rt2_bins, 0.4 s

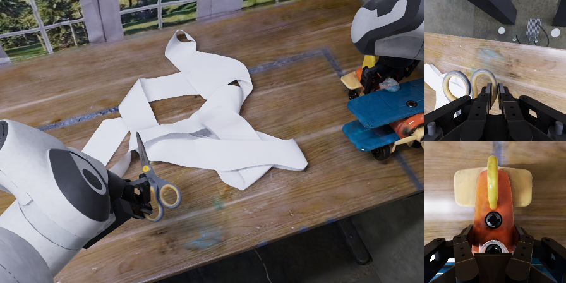R 524 -521 114, -1 -2 -100, 0 -100 2, 54. L 374 106 184, 1 -42 -91, -12 90 -42, 9. Camera 48 81 880, 51 -18 -84, -33 -94 0

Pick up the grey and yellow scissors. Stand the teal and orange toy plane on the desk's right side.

0 128 128 128 128 128 128 214 128 128 128 128 128 128 255
